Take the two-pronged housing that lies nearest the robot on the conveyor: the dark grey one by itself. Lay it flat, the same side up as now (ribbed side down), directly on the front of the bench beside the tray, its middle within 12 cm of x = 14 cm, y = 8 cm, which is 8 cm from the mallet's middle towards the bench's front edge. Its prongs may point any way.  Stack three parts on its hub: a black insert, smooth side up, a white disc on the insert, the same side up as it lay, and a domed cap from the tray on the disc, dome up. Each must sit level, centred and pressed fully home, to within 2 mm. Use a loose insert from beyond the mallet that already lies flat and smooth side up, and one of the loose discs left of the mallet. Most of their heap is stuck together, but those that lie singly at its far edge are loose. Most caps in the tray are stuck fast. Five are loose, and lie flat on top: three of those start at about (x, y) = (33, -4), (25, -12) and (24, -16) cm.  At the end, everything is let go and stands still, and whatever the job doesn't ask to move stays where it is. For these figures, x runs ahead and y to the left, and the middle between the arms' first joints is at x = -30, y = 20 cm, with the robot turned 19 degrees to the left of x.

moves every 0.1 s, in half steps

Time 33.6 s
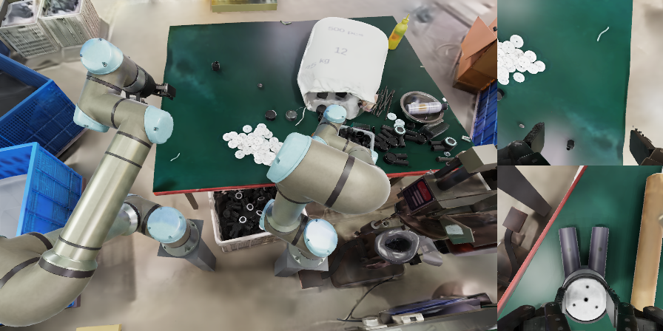C561 R579752395501600501441500581046 L426660404506587548400502508088

R499504496
R499502496
R499502496
R499502496
R499504496
R497504497
R497504497
R499502496
R499502498498500501514
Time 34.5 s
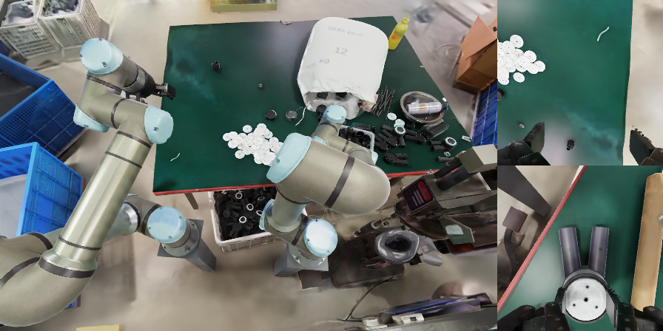C561 R579752395501600501441500581046 L426660404506587548400502508088

R500500500498500501512
R503454501498500501512
R506404504
R527374520503516501500
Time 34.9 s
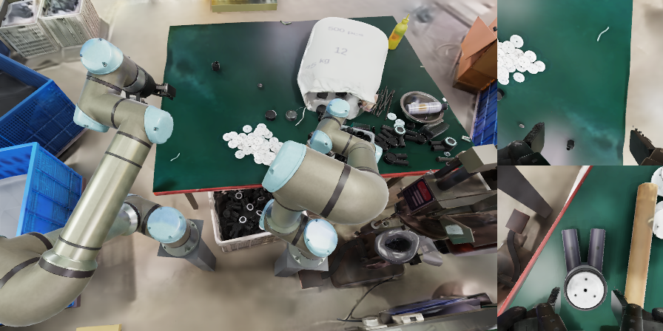C561 R579745395500600500441500581058 L426660404506587548400502508088

R545382534505532502500
R572402554505544502482
R581414561505544502482
R557452545503528501484
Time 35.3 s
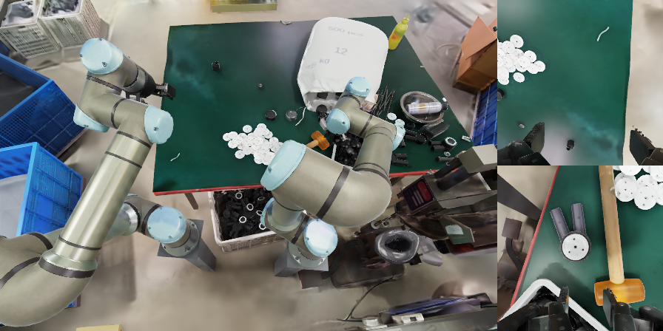C561 R590726403499600503460497592040 L426660404506587548400502508088

R524480519503514501500
hold
hold
hold
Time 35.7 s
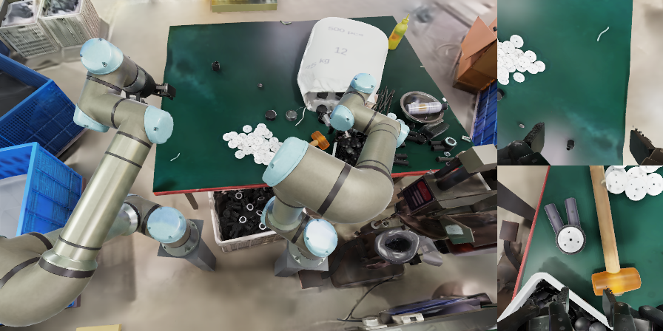C561 R593724405499600504466496594040 L426660404506587548400502508088

hold
R507504506500504500500
R522514519503518501500
R546530538503536501500
R567546552505552502500
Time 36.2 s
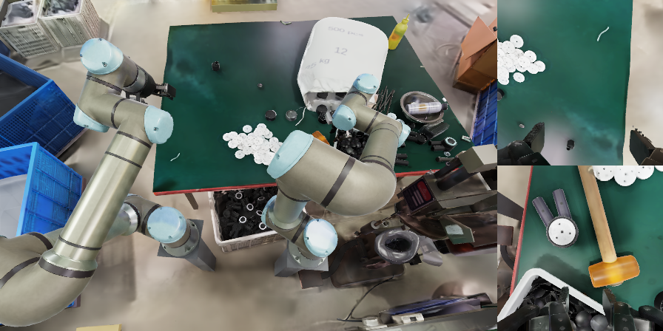C561 R598727410499600505480495598040 L426660404506587548400502508088

R578556558508560504500
R579562556508562505500
R575560551508560504500
R563552538506550504500
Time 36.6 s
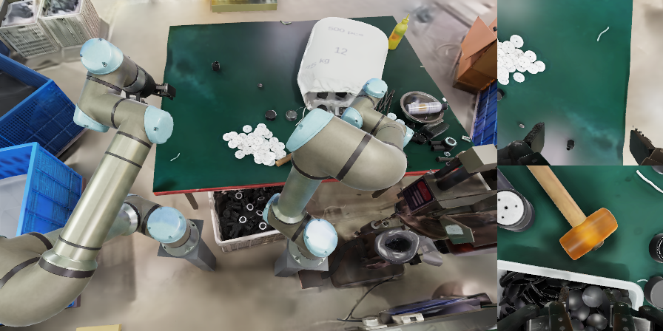C561 R612738419499599510517490598040 L426660404506587548400502508088

R541534525503532503500
R519516510501514502500
R504504505
hold
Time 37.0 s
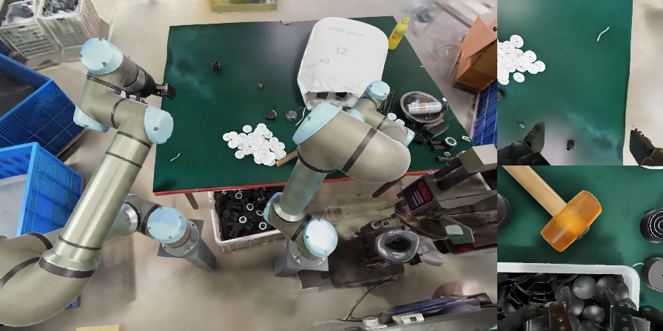C561 R616741421500599511527489596040 L426660404506587548400502508088

hold
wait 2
R501518504
R501550508
R501566508
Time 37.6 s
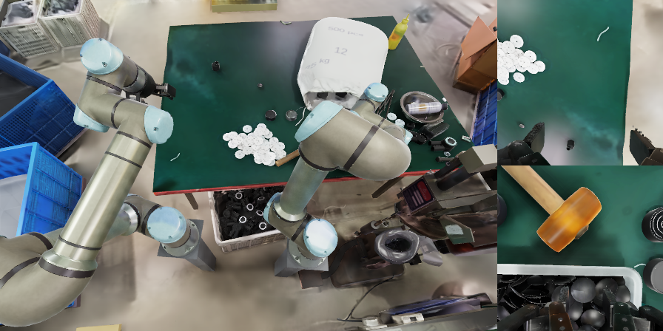C561 R616746422500599511527489596040 L426660404506587548400502508088

R497544503
R498514501
hold
hold
hold
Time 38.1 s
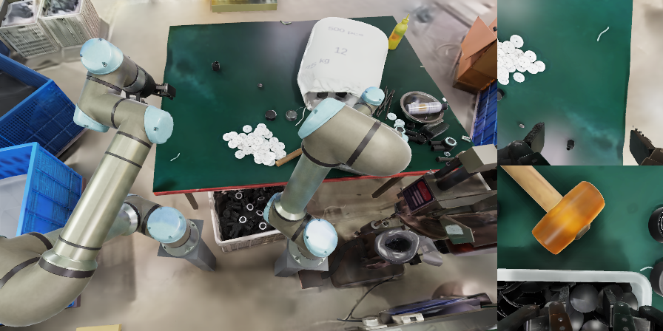C561 R616749423500599511527489596040 L426660404506587548400502508088

R499500498500500500489
R499500498500500500489
R500500500500500500490
hold
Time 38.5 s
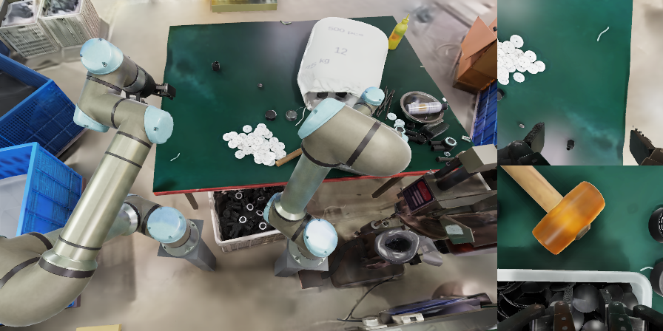C561 R615749423500599511527489596032 L426660404506587548400502508088

hold
hold
R497452497500500500484
R493404494
R464380473499484498490
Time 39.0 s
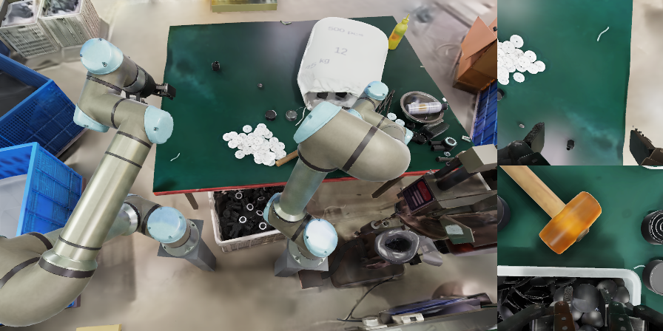C561 R614739421499599511527490596032 L426660404506587548400502508088

R437400453497468499490
R447444460497470499490
R477476483500486500490
hold
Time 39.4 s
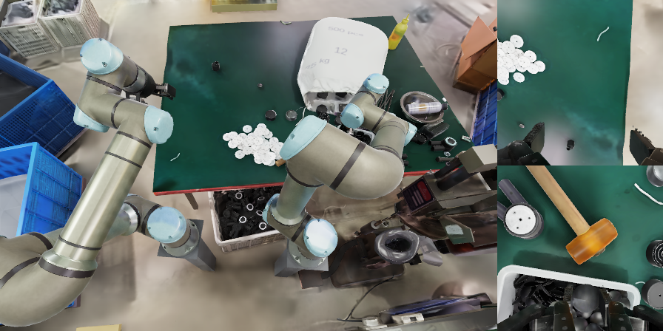C561 R607730416498600510513491599032 L426660404506587548400502508088

hold
hold
hold
R494502496499496498490
R475510486497482497490
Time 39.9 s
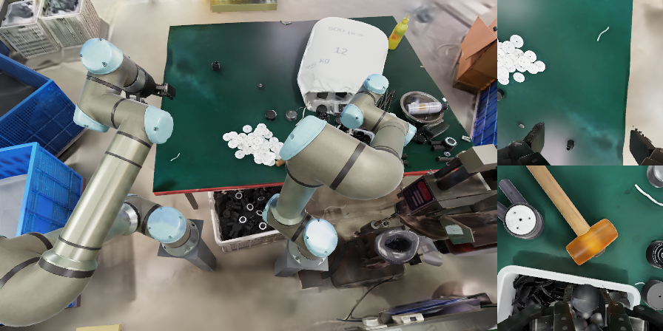C561 R606730416499600510511491599032 L426660404506587548400502508088

R450522470496464495490
R425532454494446496490
R414538441492436496490
R409542434492430495490
